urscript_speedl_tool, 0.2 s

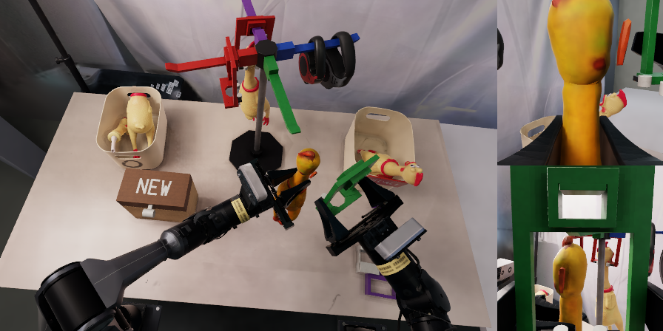R 180 493 191, -56 -19 80, 82 0 57, 88. L 121 563 250, 89 -15 43, 43 0 -90, 27. Camera 902, 2 90 44, 100 -2 0

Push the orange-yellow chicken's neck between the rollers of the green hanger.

speedl(in_tool([0.000, 0.000, 0.000, -0.02, 0.00, -0.01]), a=5) # right
rq_move(136) # right
speedl(in_tool([-0.002, 0.019, 0.026, 0.01, 0.01, 0.01]), a=5) # left
rq_move(255) # left
